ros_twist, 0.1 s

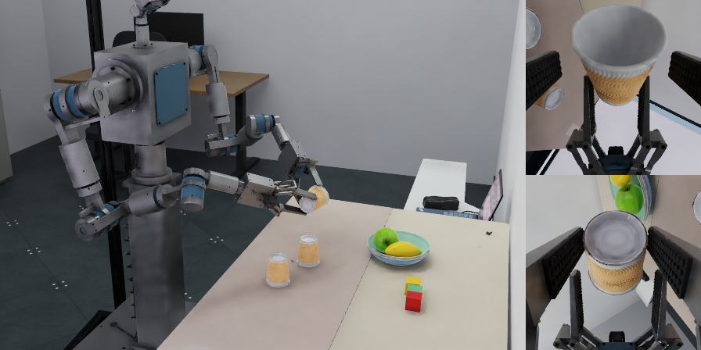R 578 -119 203, 73 58 -36, -50 9 -86, 55. L 576 -71 206, 57 -72 -40, 49 -9 86, 87. Camera 1023 -1745 906, -32 88 -34, 94 34 0

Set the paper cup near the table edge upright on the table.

right_twist: {linear: {x: 0.000, y: 0.000, z: 0.000}, angular: {x: 0.00, y: 0.00, z: 0.00}}
right_gripper: {position: 0.053}
left_twist: {linear: {x: 0.021, y: 0.001, z: -0.035}, angular: {x: 0.00, y: 0.00, z: 0.00}}
left_gripper: {position: 0.086}
